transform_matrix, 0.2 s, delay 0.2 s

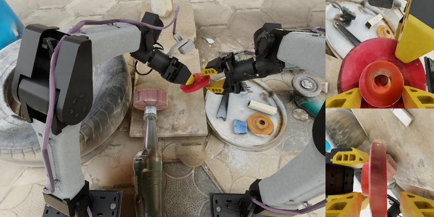R 348 -123 178, 14 81 -57, -48 -45 -76, 41. L 360 -66 168, -19 -84 -50, -76 -20 62, 43. Camera 2 -1 625, 48 2 -88, 2 -100 -1
right matrix: 0.868 -0.476 0.140 0.348 -0.377 -0.449 0.810 -0.123 -0.323 -0.756 -0.570 0.178; gripper: 0.041
left matrix: 0.627 -0.757 -0.185 0.360 -0.495 -0.203 -0.845 -0.066 0.601 0.621 -0.502 0.168; gripper: 0.043

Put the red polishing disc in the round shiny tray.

right matrix: 0.862 -0.483 0.156 0.348 -0.393 -0.440 0.807 -0.123 -0.321 -0.757 -0.569 0.178; gripper: 0.026
left matrix: 0.626 -0.757 -0.185 0.360 -0.495 -0.203 -0.845 -0.066 0.602 0.621 -0.502 0.168; gripper: 0.039
